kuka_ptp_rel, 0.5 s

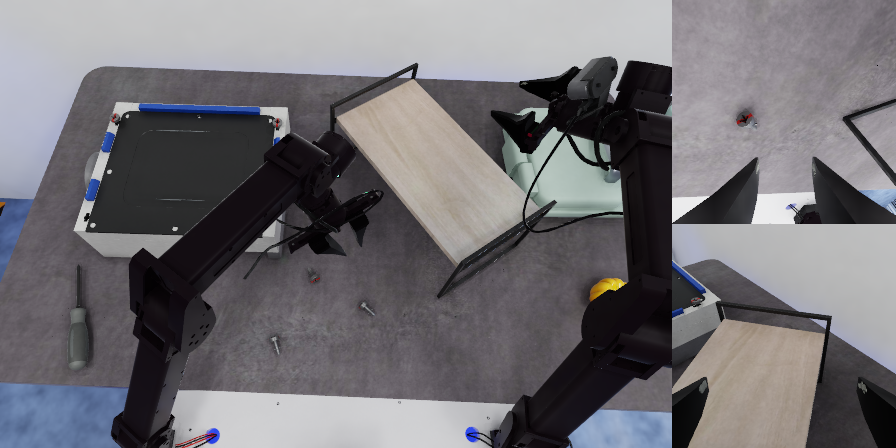R joints -15 109 107 -36 -57 -34, 507 -291 307, 62 70 -35, 74 -67 -3, 88. L joints -36 125 119 -77 27 -61, 316 -30 140, -18 -42 -89, 42 -85 32, 30. Camera -6 6 861, 45 -1 -89, 0 -100 1

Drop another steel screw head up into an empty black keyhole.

L: PTP_REL {A1 -9.01, A2 3.37, A3 -9.41, A4 7.37, A5 -4.04, A6 -22.75}
L: GRIP(29.6)
